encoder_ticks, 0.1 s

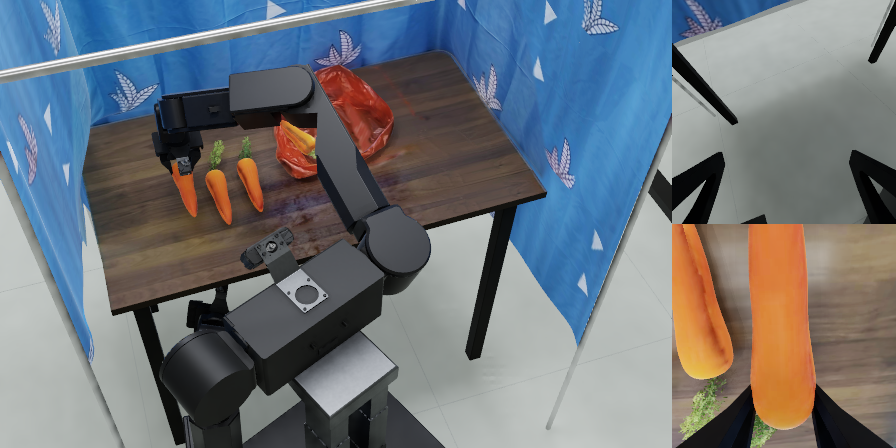R joints -110 11 117 -65 28 66 -54, 672 -94 75, 3 4 -100, 40 91 4, 40. L joints 1 -2 -28 94 -4 -18 -34, 494 -43 -226, 64 -55 -53, -71 -69 -13, 99. Torso joints 200. Base. Camera -552 496 1400, 50 -42 -76, -65 -76 0
800,2169,3382,1313,2368,2796,1433,40,2056,2021,1728,3119,2000,1848,1664,99,200,0,0,2048

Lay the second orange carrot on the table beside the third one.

819,2166,3361,1316,2413,2808,1420,0,2056,2021,1728,3119,2000,1848,1664,99,200,0,0,2048
